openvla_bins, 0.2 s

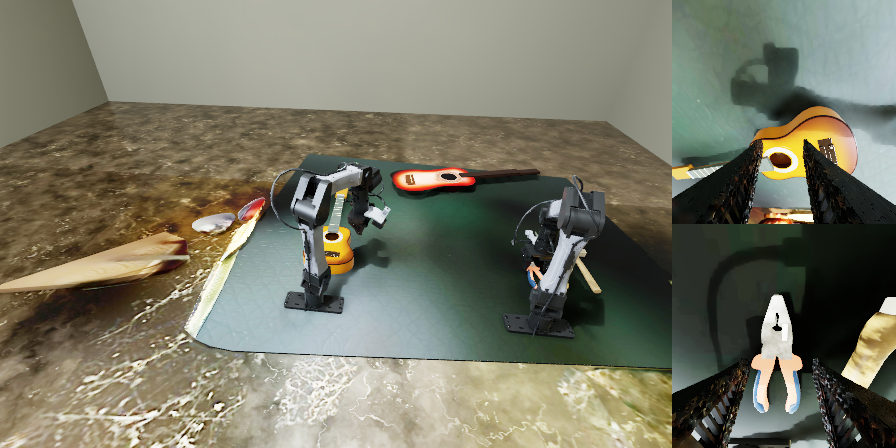R 745 166 1320, 1 83 56, 99 5 -9, 69. L 96 16 1309, 8 75 66, -47 61 -64, 44. Camera 914, 0 -82 -57

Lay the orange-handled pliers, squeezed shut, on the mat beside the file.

134 108 110 132 128 131 188 128 128 128 128 128 128 119
